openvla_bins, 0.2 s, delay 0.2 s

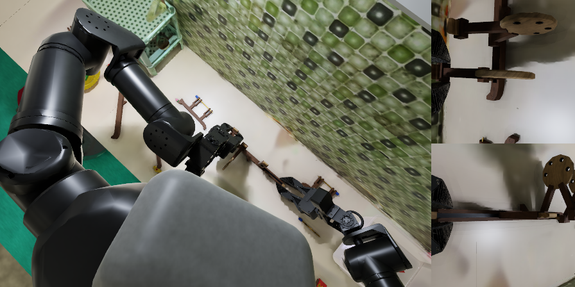R 235 142 826, -53 -35 77, 67 -73 12, 16. L 63 -40 766, 36 -25 90, -76 -64 12, 23. Camera 851, 0 -15 -99

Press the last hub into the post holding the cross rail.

128 128 128 128 128 128 0 127 128 128 128 129 127 0
